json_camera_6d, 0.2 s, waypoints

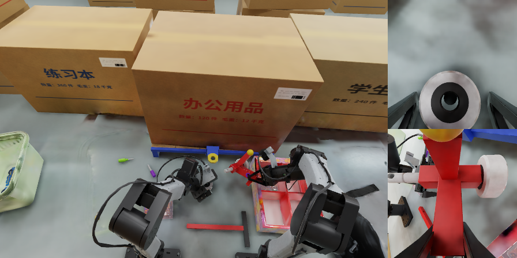R 233 190 768, -77 25 59, 61 0 79, 28. L 52 254 877, 56 26 79, 45 70 -55, 83. Camera 863, 1 -62 -79
{"right": {"position": [0.233, 0.190, 0.768], "rotation": [-0.200, -0.968, 0.150, 0.608, -0.002, 0.794], "gripper": 0.028}, "left": {"position": [0.052, 0.254, 0.877], "rotation": [0.696, -0.664, -0.273, 0.454, 0.701, -0.550], "gripper": 0.083}}

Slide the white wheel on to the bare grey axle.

{"right": {"position": [0.234, 0.190, 0.768], "rotation": [-0.206, -0.967, 0.151, 0.607, -0.005, 0.794], "gripper": 0.000}, "left": {"position": [0.053, 0.252, 0.879], "rotation": [0.689, -0.662, -0.296, 0.454, 0.712, -0.536], "gripper": 0.084}}
